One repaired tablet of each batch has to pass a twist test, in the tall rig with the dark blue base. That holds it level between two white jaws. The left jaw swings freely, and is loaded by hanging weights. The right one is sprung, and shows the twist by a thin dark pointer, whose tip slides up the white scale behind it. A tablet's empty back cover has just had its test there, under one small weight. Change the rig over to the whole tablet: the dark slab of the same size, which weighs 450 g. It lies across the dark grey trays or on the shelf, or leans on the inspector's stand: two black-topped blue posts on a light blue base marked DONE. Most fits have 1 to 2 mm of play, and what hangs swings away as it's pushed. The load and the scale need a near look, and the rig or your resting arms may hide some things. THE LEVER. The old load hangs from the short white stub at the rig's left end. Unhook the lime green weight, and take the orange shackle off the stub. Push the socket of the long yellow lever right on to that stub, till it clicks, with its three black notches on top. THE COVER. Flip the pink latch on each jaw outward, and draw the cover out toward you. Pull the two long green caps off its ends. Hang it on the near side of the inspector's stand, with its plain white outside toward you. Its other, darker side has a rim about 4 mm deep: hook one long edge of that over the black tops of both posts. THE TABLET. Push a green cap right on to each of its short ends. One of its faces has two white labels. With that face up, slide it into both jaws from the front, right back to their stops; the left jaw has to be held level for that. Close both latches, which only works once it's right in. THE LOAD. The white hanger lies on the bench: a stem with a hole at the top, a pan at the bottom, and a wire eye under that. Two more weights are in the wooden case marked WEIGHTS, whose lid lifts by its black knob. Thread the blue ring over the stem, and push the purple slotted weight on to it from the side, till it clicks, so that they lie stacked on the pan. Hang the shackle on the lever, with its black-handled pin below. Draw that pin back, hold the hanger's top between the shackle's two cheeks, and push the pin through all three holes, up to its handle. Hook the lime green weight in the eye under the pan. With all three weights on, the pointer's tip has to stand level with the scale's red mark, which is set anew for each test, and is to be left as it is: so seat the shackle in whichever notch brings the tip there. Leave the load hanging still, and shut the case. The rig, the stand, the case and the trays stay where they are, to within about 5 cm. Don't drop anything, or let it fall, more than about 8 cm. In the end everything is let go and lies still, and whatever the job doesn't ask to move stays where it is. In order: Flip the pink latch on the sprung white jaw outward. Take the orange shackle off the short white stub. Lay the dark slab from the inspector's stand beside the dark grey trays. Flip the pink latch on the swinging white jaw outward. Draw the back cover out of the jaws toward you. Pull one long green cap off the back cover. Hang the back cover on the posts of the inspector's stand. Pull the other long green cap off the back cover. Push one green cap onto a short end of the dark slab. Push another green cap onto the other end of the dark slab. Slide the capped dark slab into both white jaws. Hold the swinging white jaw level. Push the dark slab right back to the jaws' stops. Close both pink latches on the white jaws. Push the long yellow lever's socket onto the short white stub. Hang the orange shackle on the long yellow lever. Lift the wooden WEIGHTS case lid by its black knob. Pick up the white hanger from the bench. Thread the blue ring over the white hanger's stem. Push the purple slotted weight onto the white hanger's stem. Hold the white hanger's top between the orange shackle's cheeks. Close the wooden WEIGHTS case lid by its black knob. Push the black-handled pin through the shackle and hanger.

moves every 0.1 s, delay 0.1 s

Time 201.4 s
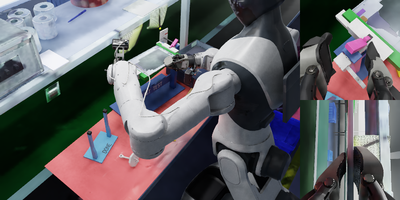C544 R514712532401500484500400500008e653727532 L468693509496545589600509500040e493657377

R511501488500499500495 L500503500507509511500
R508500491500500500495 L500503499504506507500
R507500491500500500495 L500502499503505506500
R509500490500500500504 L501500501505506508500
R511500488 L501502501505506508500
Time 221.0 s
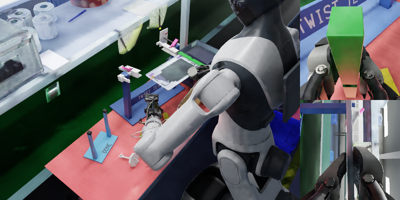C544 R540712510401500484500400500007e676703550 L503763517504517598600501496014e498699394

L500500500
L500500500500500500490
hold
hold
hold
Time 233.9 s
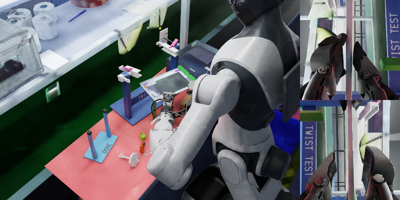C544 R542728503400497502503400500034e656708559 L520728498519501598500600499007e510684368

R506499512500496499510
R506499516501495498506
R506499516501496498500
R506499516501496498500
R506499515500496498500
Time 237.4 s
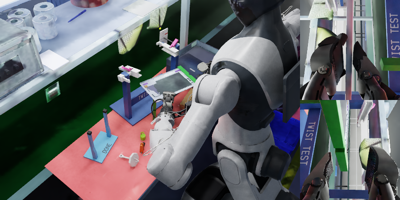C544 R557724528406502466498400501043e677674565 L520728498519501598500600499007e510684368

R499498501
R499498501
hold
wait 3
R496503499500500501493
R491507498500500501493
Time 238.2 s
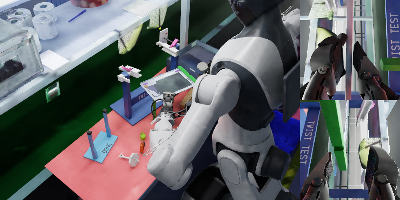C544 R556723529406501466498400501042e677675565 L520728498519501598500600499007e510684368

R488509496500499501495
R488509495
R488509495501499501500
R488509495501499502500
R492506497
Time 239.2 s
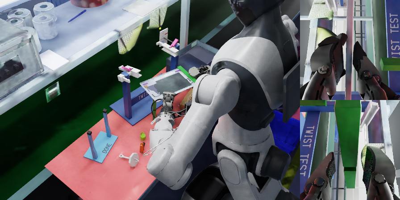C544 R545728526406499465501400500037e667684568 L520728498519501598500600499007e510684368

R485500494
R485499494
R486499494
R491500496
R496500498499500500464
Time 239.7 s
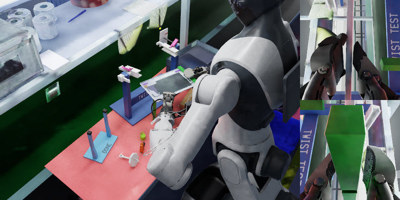C544 R539728523406499465501400499037e662688569 L520728498519501598500600499007e510684368

R499500500500500500464
R500500500500500500477
R500500500500500500490
R500500500500500500490
R500500500500500500490
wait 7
R504500502 L499500499
R507500504 L497500498
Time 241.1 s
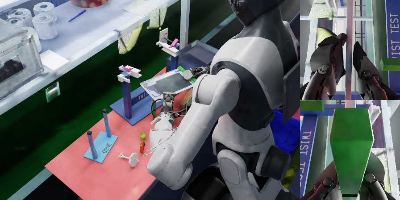C544 R538728523406499465501400500011e661689569 L520728498519501598500600499007e510684368

R508501506 L496500498
R508502508 L494501498
R508503509 L494502497
R507503505e509499496 L496501497
R506502503e508500496 L497501498
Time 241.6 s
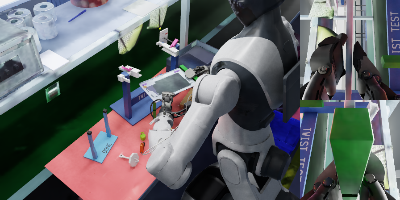C544 R541728525407498464502400500011e664686569 L519728497519501598500600499007e509683368

R506502504 L497501498
R506502504 L498500498
R505501503 L498500498
R505501503 L498500498
R505501503 L498500498
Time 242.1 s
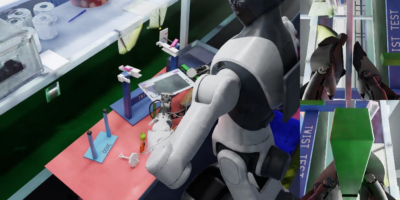C544 R544728527407499464502400500011e667686568 L518728496519501598500600499007e509682368

R504501502 L498500499
R503501501
R504501501 L499500499
R504501502 L498500499
R505501502 L498500498
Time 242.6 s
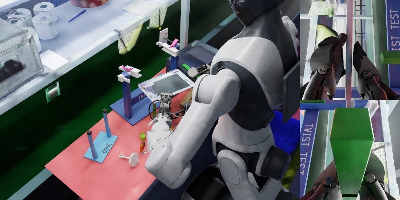C544 R545728528406498465502400500011e668685568 L517728496519501598501600499007e508682368

R505501502 L498500498
R505501502 L498500499
R505501501 L498500499
R505501501 L498500499
R503501500
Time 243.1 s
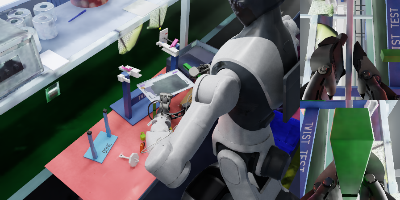C544 R547728529406498465502400500011e669684567 L517728495519501598501600499007e508681368

R502501500
R502501499
R501501499
R501501499
R501501499
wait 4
R498503500496501499490 L496500496498499497494
R496505500493503498490 L491499492496497494494
R495506499492503498490 L490499491495497493494
R494506499491503499490 L490500491494497493494
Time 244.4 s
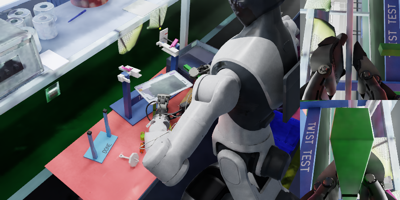C544 R547729529406498467500400505011e669684567 L514728494517503599505600496007e506677368

R496504499495502499490 L495500494497499497494
R496504498495501499490 L495500494497498497494
R495504499493502498490 L492500492495497494494
R494506498492503498490 L490499491494497493494
R494506498491503498490 L491500491495497493494
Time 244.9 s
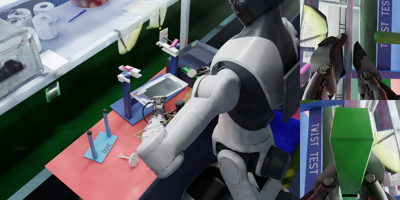C544 R544731530404496472498402519011e666688567 L508727489511510599517598488007e501666369

R494506499491503498490 L491500491495498494494
R494506499492503498490 L491500491494498493494
R494506498492503498490 L491500491494497493494
R493506499491503498490 L492501490495497493494
R496504499495501499490 L497502493497499496494
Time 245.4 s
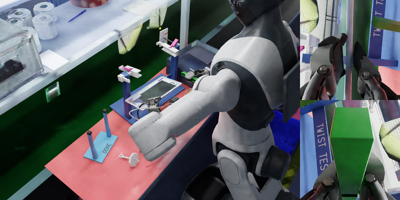C544 R542734530402496479496406534011e664691567 L502726485507518598530594481007e496653374

R496503498495501500490 L496502493496499497494
R495504499493503499490e499510495 L492501492495498494494
R494505497492503498490e498512494 L490500491495498493494
R493505499492503498490 L490500490495498494494
R495504499495501499490 L493501493496498496494
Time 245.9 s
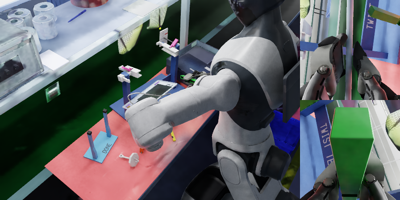C544 R540737530401496484496411545011e663695565 L498727481505525597540588475007e494643379

R495503499495501500490 L494501493497499496494
R494504500494502499490 L493501491497499494494
R493504499493503499490 L488502490496498495494
R493504499493503499490 L488502490495498495494
R494504499493502499490 L490502490496498494494
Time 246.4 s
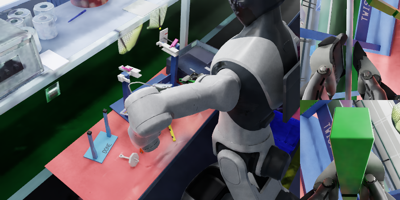C544 R538739529401496487496416554011e661698565 L494727478505529595548583472007e494637381

R494503499494502499490 L490503490497498495494e503494499
R494503499494502499490 L489504490497499495494
R494503499494502499490e499510493 L488503490497499494494
R494503499494502500490e500510493 L488502490497499495494
R494504499493503499490 L489503490497498495494
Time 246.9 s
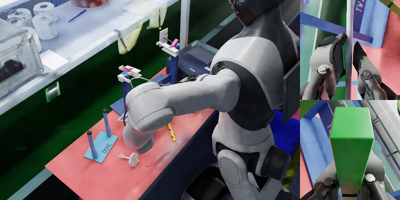C544 R535741529400498492497424564011e659701563 L488728473506535593558575468007e495634382

R495503499495502499490 L491503491497499495494
R495502500495502500490 L491503491497499495494
R494503500494502500490 L488503491497499495494
R494504499494502499490 L488503490497499495494
R494503499494502499490 L488503490497498495494
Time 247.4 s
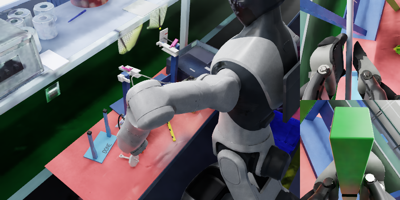C544 R533743529400499496498431572011e658705561 L483730468508539592566567465007e495632383

R494503499494502499490 L488503490497498495494
R494503499495502499490 L490503491497499496494
R494503499495502500490 L489503492497499496494
R494504499494502499490e499509492 L488503493496499495494
R493504499493502499490e499509492 L486503493496498494494
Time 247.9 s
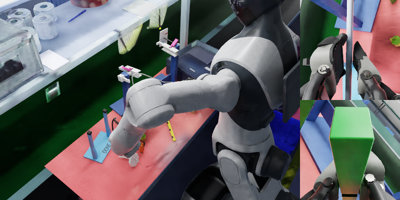C544 R531745529400500500500438578011e657707560 L478731464509543590571560464007e495631383

R493504499493502499490 L487502493496498494494
R493504499493502499490 L487503493496498495494
R495502499496501500490 L492502495497499497494
R495502499495501500490 L491502496497499497494
R494504500493502499490 L489502496495499495494
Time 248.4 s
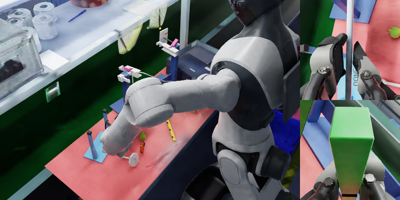C544 R528748529400502503501448585011e655710557 L472732461511549587578550462007e495631384

R493504499493503499490 L486502495494498495494
R493504498493503499490 L486502495494498495494
R494503499493502499490 L488503495495498496494
R494503500493502499490 L487502496495498497494
R493503500493502499490 L487503496494498496494
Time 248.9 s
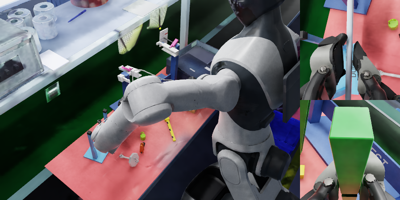C544 R526750529400506507504459591011e654713555 L465733459513556582583539460007e494631385

R492504499492502499490 L485502496494498495494
R492504499492502499490 L485502496494498495494
R494503499494502499490 L488502497495498497494
R494502499494502499490e499507492 L489502497495498497494
R493504500493502499490 L488503496494498495494
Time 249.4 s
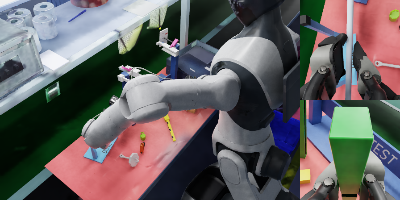C544 R523752529401509510507471595011e652716552 L459734458515563577587528460007e492631387

R493505500492503499490 L485503496493498495494
R493504500492503499490 L485503496493498496494
R494502499494502500490 L489502497495498497494
R494502499495501500490 L490502497496498497494
R494503499494501499490 L490502497495499496494
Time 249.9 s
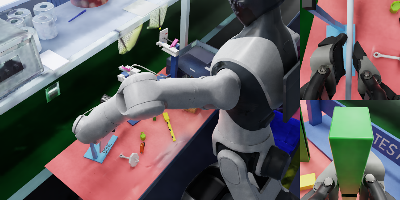C544 R521755529402512513511481598011e651718549 L453734456517568571590518461007e490632390

R494502500494502499490 L490502497495499496494
R495502500495502499490 L491502497496498497494
R495502500495501499490 L492503497496498497494
R496502500496501500490 L492502497496499498494
R496502500496501500490 L493502498497499498494
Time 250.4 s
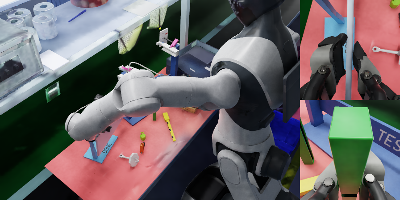C544 R519756529402515514513491599011e650720548 L449735455520572566592509462007e488633394

R497501499497501500490 L496502498497499498494
R497501500 L498502498
R497503500
R498504501499501500490
R498503500 Le498497508
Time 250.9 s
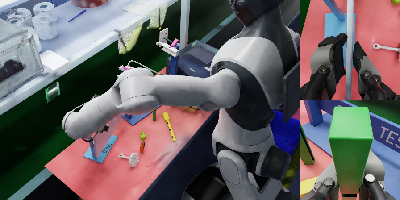C544 R518758529403516515514494599011e649721546 L446736455520574564593507463007e487633397

R498503500499500500490 Le498496509
R498503500 L501501498
R498502500499500500490
R497502500
R497503500498500500490
